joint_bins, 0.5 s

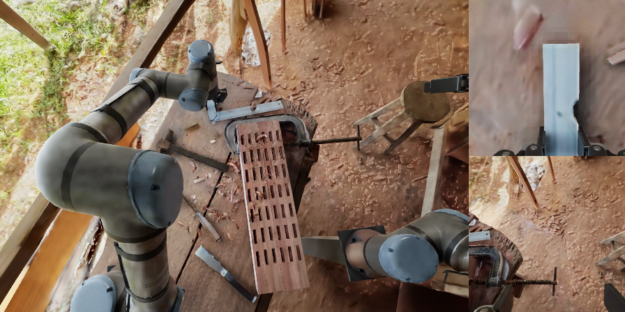R joints -73 -53 -112 -77 82 16, 369 -464 425, 48 0 -88, -2 -100 -2, 88. L joints -107 -128 -86 -56 90 -21, 616 71 16, 0 0 -100, 6 -100 0, 32. Camera 113 40 897, 30 -4 -95, -13 -99 0

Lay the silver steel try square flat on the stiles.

128 128 128 128 128 128 255 128 135 133 116 128 128 0
